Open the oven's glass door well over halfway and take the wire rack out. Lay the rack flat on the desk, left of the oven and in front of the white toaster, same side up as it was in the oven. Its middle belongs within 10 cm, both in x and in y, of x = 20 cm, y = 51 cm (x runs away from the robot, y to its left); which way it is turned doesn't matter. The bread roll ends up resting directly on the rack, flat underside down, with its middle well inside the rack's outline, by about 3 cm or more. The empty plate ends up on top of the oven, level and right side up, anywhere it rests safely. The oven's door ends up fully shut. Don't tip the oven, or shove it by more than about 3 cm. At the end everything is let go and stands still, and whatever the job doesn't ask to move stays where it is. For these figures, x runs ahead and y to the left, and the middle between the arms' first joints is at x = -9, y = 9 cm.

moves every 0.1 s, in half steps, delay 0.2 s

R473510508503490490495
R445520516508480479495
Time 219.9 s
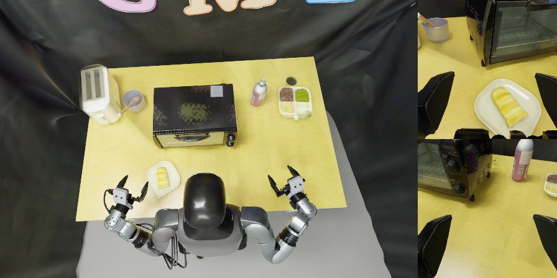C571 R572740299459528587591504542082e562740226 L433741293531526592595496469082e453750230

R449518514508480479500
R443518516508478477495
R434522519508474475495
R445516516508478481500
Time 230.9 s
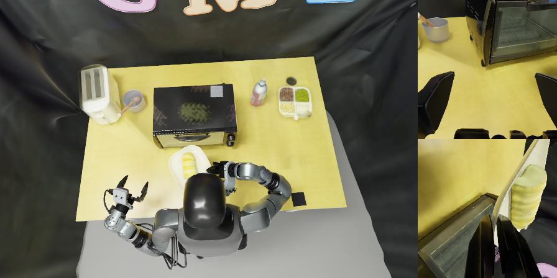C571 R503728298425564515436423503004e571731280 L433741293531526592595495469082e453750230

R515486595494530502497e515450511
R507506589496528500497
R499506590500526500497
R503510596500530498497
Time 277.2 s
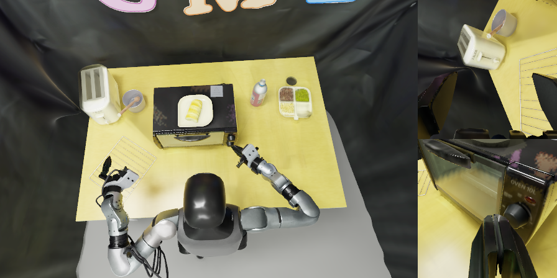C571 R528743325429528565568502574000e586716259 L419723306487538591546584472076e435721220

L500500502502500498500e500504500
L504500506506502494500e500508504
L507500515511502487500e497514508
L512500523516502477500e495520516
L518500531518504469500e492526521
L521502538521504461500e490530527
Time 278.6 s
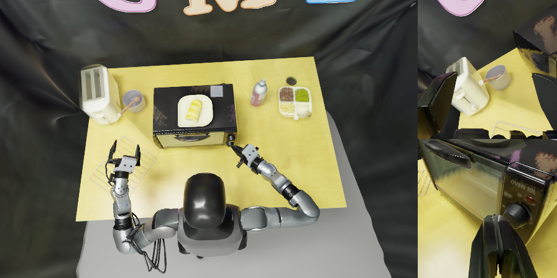C571 R528743325429528565568502574000e586716259 L428719325505505600587550493076e431735236

L583502573500520446500e498512580
L591502569494522451500e500504582
L601502564487524457500e502496582
L606502558483524465500e504488583
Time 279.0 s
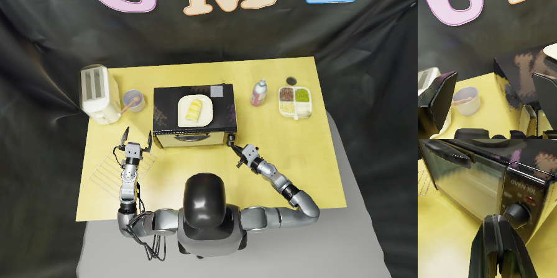C571 R528743325429528565568502574000e586716259 L440717338514495599597519487076e431738250

L608502550480524470500e506480581
L607504542478522478500e508474575
L604506534475520486500e509468571
L598508528474518494500e511462567
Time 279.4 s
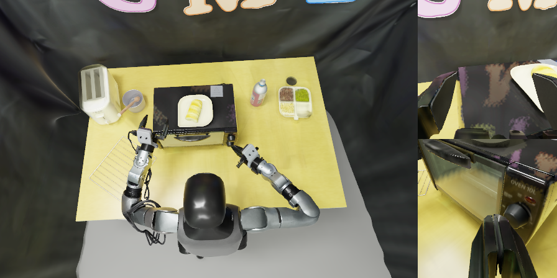C571 R528743325429528565568502574000e586716259 L457715349526497597597497474076e432736265

L591508519474516500500e511458561
L579510512474512504500e512454553
L568510507475510510500e510452547
L558508504477506512500e511450541
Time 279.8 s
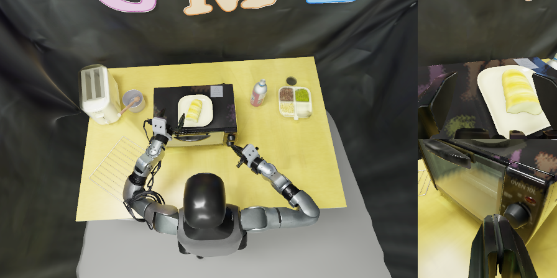C571 R528743325429528565568502574000e586716259 L473715354534508594594490467076e434730277

L546506502481504515500e511452535
L536506499483502517500e510454529
L524504498485500517500e508458523
L518500497487498515500e509460519
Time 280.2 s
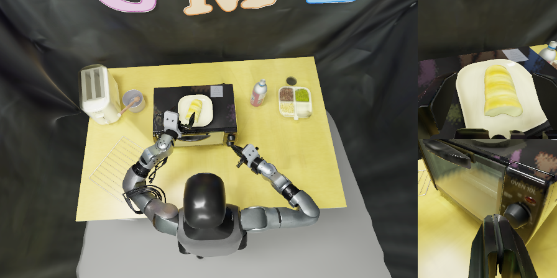C571 R528743325429528565568502574000e586716259 L482715355536522591593492465076e436722284

L512498497491498513500e507466515
L508496497493498512500e505470510
L506494496495498510500e504476506
L504492496498498506500e504482506
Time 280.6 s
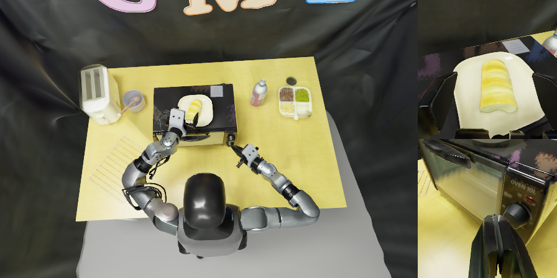C571 R528743325429528565568502574000e586716259 L484716355532532589594498467076e437716287

L504490498e502490502
L504488498
L504484498
L506484498
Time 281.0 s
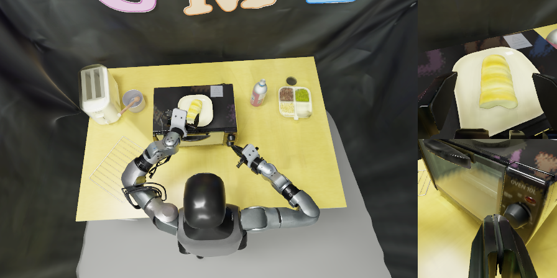C571 R528743325429528565568502574000e586716259 L484717355529535589595500468076e437714288

L504490498
L500494500
hold
hold
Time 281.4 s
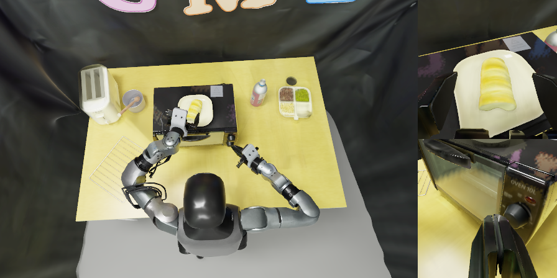C571 R528743325429528565568502574000e586716259 L485716354530534589595501468076e437713288

hold
hold
L504510504498500502500
L507520511496500502500
L511526515494500502500
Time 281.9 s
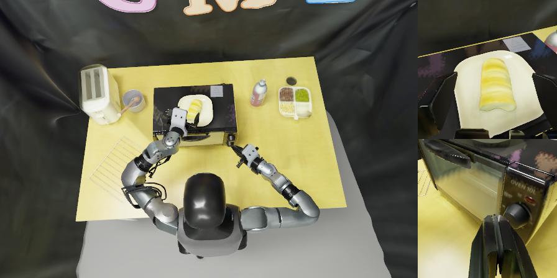C571 R528743325429528565568502574000e586716259 L485715354530534589595501468076e438713288

L511528517494500504500
L509528517494500504500
L509528517494498504500e523522516
L509528517494498504500e525524516
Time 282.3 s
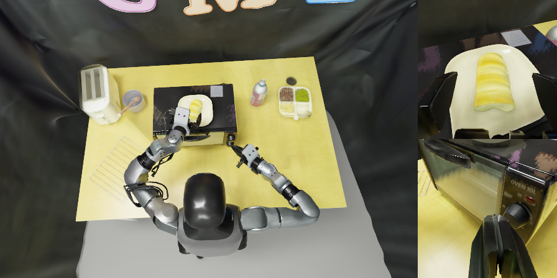C571 R528743325429528565568502574000e586716259 L487720356530539587595500467076e440714290

L505526518496498504500
L498520520496496504500
L505524518496498504500
L507530515
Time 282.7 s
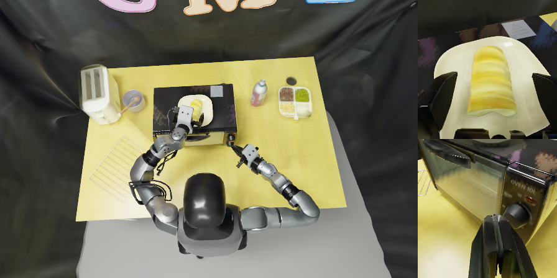C571 R528743325429528565568502574000e586716259 L489725359529543585595500468076e443717292

L505530512
L503524510
L504514506500500500494
L502504504500500500494
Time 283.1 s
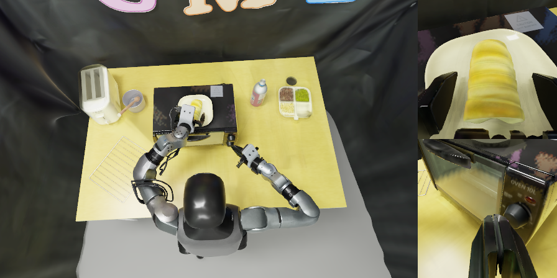C571 R528743325429528565568502574000e586716259 L489730361528546585595501469076e445719293

hold
hold
L504498500
L504498500
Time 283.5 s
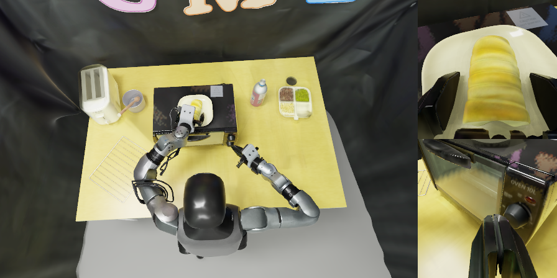C571 R528743325429528565568502574000e586716259 L489732362527546584595500469071e445719293

L502498500502502500494
L502498500502502500494
hold
hold
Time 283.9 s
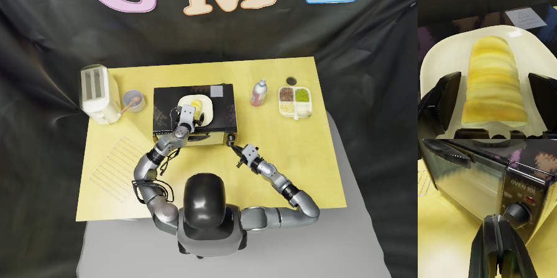C571 R528743325429528565568502574000e586716259 L490732362528546584595500468067e446720293

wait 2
L500500500500500500492
L500500500500500500492
L500500500500498500484
L500500500500500500484
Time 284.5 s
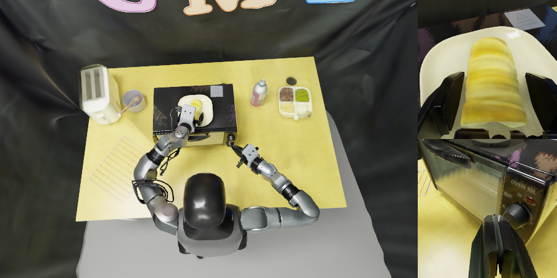C571 R528743325429528565568502574000e586716259 L490732362528545585595501468060e446720293

L500500500500500500484
L500502500498500500484
L498502500500500500485
L500502500500500500492
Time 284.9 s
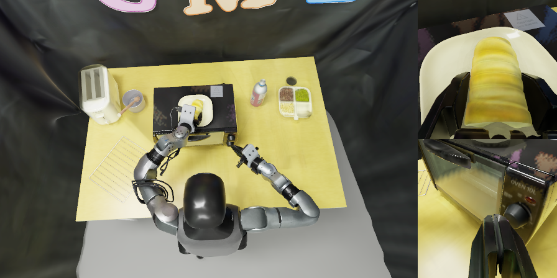C571 R528743325429528565568502574000e586716259 L490731362528545585595501468049e446720293

L500500500500500500492
L498488500500500500492
L498476500
L498466498
